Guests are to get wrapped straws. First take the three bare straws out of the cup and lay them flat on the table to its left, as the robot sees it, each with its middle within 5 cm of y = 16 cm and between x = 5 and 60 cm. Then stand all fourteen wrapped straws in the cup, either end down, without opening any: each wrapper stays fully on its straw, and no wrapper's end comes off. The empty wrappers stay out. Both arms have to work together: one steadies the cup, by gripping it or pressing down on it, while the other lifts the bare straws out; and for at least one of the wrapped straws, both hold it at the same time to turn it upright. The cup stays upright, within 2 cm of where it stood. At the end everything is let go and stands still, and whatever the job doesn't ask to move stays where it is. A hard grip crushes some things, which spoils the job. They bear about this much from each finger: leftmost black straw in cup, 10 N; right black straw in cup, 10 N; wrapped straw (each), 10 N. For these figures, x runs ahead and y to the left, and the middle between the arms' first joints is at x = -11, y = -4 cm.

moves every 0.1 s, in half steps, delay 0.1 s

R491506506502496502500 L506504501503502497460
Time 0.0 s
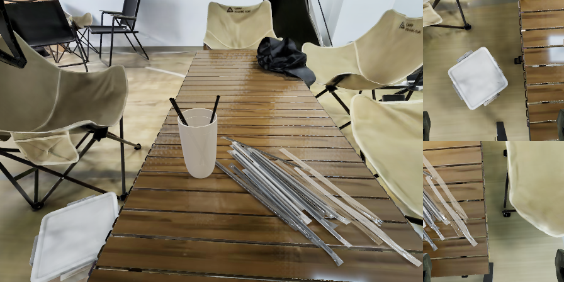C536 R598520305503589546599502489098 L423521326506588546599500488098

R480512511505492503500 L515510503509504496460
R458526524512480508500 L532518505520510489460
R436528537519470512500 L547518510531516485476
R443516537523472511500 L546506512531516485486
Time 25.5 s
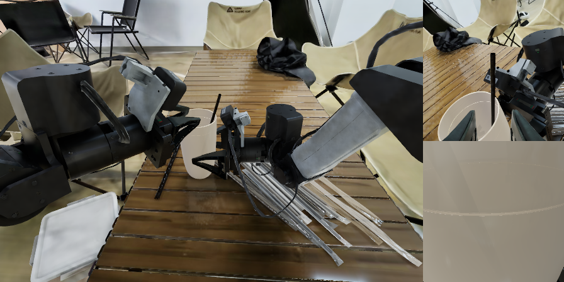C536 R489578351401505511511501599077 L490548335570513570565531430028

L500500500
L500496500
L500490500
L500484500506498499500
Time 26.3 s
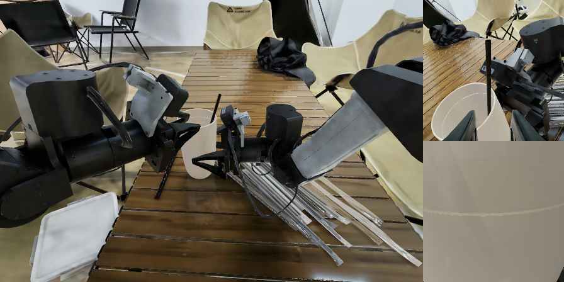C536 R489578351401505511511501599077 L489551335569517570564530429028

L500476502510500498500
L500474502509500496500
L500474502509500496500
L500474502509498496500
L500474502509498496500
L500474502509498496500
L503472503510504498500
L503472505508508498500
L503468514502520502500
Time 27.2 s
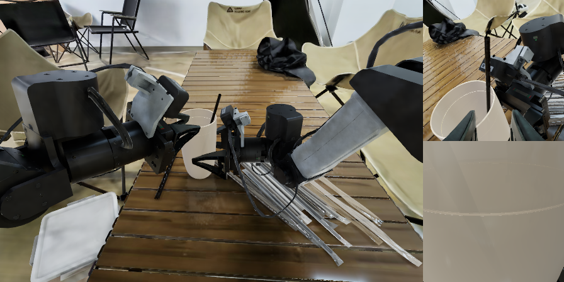C536 R489578351401505511511501599077 L489551335569518570564530429028

L506462519501532504500
L508456525499542506500
L516462517496550509500
L525474509494554511500
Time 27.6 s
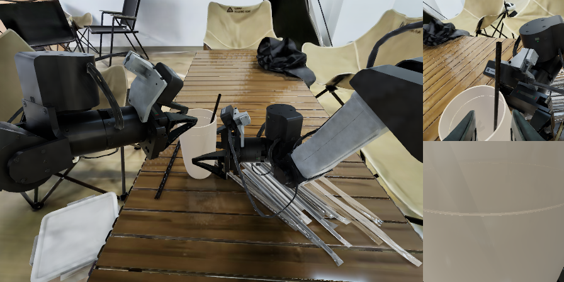C536 R489578351401505511511501599077 L489549340576523561555529421028

L530482506492556512500
L544494507495544507500
L557502506498530502500
L559504505502518500500
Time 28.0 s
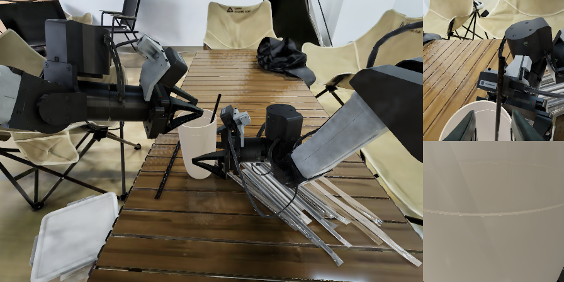C536 R489578351401505511511501599077 L493549344585530543536526410028

L557494510508510498500
L544476515511506495500
L531464522515502495500
L519460520517500492500
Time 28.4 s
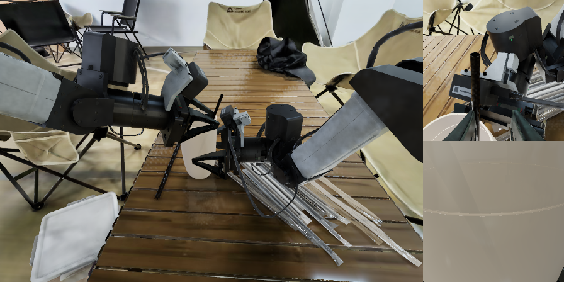C536 R489578351401505511511501599077 L500554344587534536530522407028

L516460515515500493500
L511462514515500493500
L511462512513500493500
L509462512513500493478
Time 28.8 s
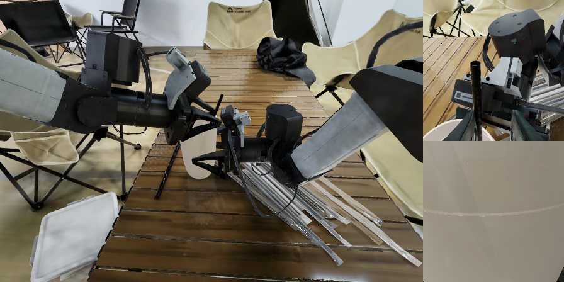C536 R489578351401505511511501599077 L501554344587534536530523407028

L509462512513500493478
L512464508511502493490
L514468499509506494500
L514470499509506494500
